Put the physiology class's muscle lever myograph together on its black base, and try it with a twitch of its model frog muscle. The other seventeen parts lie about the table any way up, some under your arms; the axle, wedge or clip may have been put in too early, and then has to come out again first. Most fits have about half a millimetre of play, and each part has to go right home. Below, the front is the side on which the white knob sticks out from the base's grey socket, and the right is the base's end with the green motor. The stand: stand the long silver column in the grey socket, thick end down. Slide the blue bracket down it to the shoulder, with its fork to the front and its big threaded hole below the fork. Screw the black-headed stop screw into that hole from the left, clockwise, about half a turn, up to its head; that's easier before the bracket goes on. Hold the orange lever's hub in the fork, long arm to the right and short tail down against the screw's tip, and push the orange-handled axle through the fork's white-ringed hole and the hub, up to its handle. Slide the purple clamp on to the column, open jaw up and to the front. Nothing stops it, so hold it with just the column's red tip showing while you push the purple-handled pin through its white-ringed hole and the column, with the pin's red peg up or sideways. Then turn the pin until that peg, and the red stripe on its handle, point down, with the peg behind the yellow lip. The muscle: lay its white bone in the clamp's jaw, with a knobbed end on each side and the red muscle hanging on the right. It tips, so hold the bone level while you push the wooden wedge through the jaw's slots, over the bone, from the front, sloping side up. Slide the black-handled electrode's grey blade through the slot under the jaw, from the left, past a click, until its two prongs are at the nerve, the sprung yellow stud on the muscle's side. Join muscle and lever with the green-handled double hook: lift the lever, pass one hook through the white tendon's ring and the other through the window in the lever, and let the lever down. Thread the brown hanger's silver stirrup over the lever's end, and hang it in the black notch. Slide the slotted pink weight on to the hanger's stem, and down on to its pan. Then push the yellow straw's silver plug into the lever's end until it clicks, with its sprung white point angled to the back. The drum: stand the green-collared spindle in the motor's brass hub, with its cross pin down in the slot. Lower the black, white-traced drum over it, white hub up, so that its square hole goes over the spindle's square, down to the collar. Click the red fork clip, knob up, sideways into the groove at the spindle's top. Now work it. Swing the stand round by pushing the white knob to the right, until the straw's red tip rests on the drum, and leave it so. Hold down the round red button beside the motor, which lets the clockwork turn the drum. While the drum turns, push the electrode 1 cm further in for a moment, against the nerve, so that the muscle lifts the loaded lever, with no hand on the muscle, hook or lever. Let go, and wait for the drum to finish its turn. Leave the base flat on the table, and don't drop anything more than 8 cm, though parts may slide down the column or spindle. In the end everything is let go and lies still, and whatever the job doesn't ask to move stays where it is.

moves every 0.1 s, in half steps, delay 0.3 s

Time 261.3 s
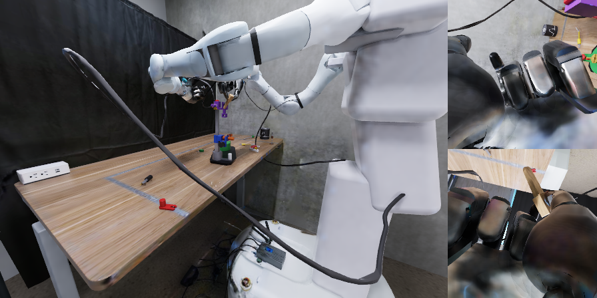C515 R505490425495589454583529548013e598499503 L476471470582462542495569572030e505472354

R491452528479512489490e508490521 L508502509
R490444534472514484490e510488524
R488458531483510491490
R490460530481510492490
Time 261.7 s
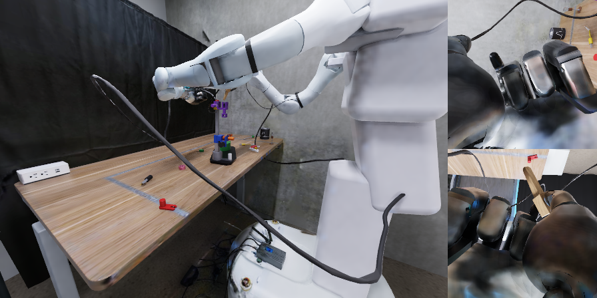C515 R504481429498581441589528537013e599498505 L480471474585461535497563578030e505474360

R488452538473512486490
R483448552466516483490
R482450555466516483490e513500511
R479458559466514483490e513500511
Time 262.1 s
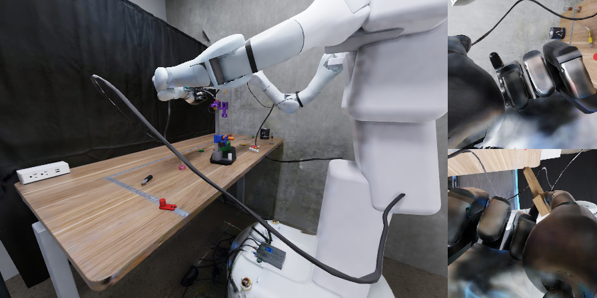C515 R502471435500570429593525525013e601497508 L480471474585461535497563578030e505474360

R479462562467514485490
R476468566465514484490 Le497490495
R478472564463512485490 Le497490495
R476480568463512485490 L500506500
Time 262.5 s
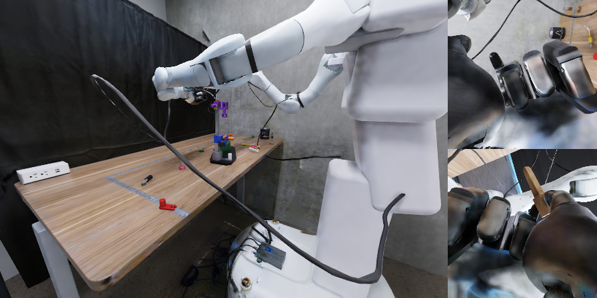C515 R499463446500552415598518511013e603498508 L480471474585461535496563578030e505474360

R477484570464512487490 L501504502
R477492574462510488490
R478496576462508488490
R478504576463508489490
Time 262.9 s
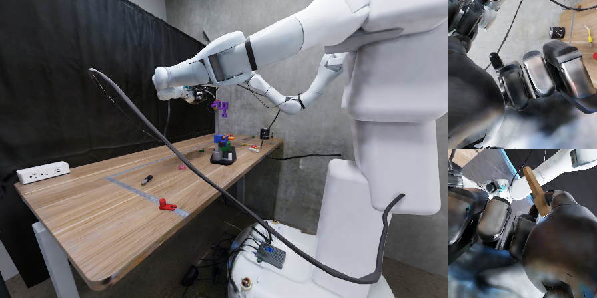C515 R495459458498529404600509501013e605500506 L479471474585461535496563578030e505473360

R482506567469506491490
R485508553474504492490
R490506541481504495490
R493508535485502498490
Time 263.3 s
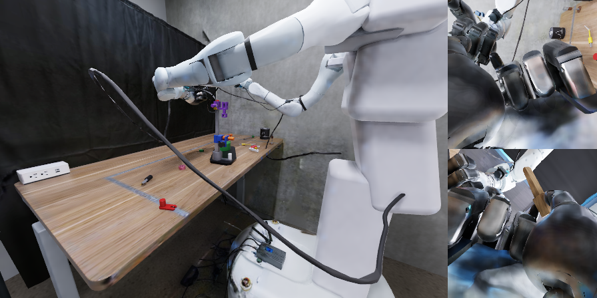C515 R491459472495504400600500495013e606503503 L479471474585461535496563578030e505473360

R494506529487502498490
R494504525489502497490
R495502519492502498490
R496504516492502498490
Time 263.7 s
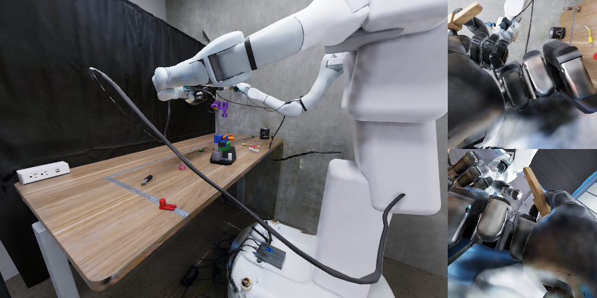C515 R490460478494495400600498494013e606504502 L479471474585461535496563578030e505473360

R496504516492500498490
R497502518493500500490e501496506
R496500516493502500490e502496508
R496500509 Le497492495
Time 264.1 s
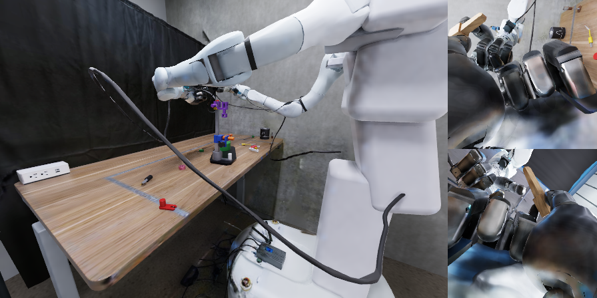C515 R489461481494489401600496494013e606504502 L479471474585461535496563578030e504473360

Le497492495
hold
hold
hold
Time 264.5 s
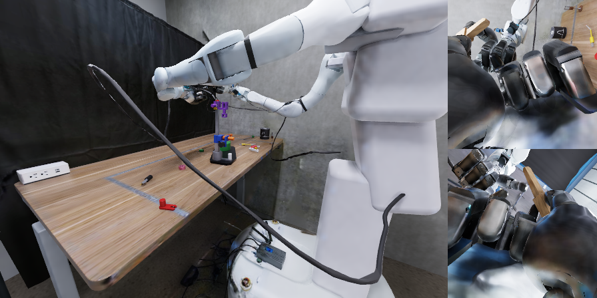C515 R489461483493486401600496494013e606504502 L479471474585461535496562578030e504472360

hold
hold
hold
hold
L514494503502500496500
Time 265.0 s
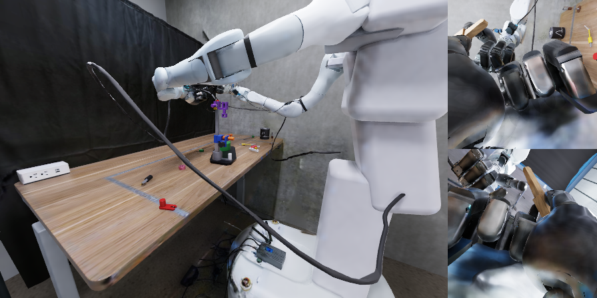C515 R489461483493486401600496493013e606504502 L479472474585461535497563578030e504472359

L528490509503502493500
L526496505
L522494505
L520490507
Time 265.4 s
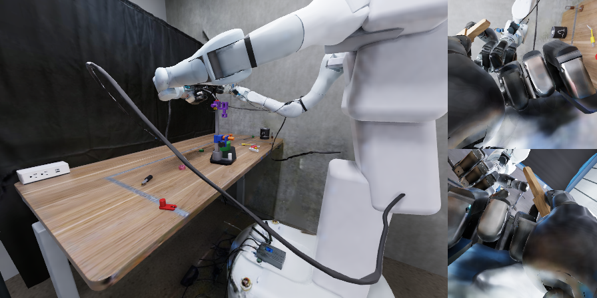C515 R489461483493486401600496493013e606504502 L482471475584459535498562578030e504472359

L526488508501502497500
L516494504
L514496503
L512494504
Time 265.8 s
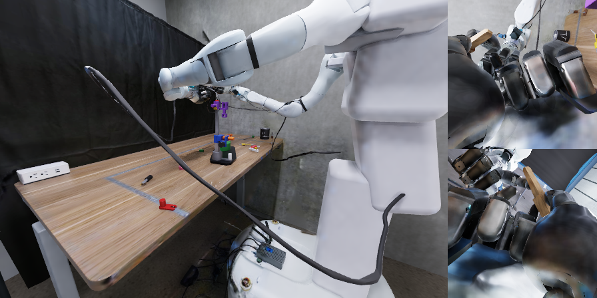C515 R489461483493486401600496493013e606504502 L486469476584458534499562579030e505473357

L515492505
L514492503
L515494502
L511496503
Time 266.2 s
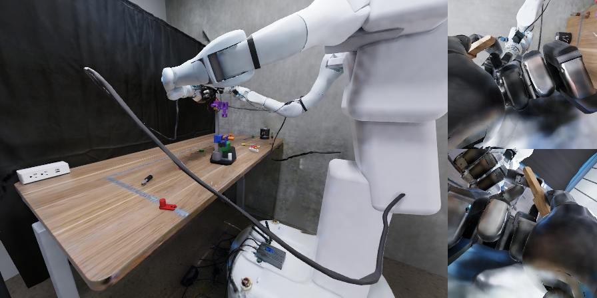C515 R489461483493486401600496493013e606504502 L488468477584457534500562579030e505474356

L507498500
hold
hold
hold
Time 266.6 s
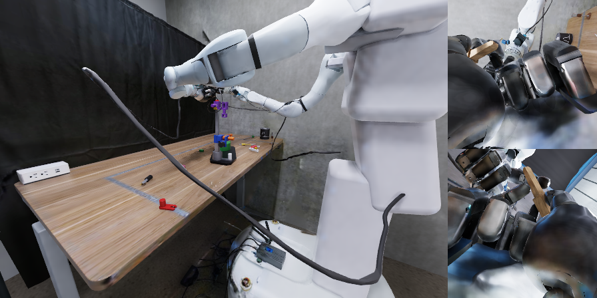C515 R489461483493486401600496493013e606504502 L490467478584457534500562579030e506474355

hold
L500500500500500500469
L500500500500500500469
L500500500500500500493
hold
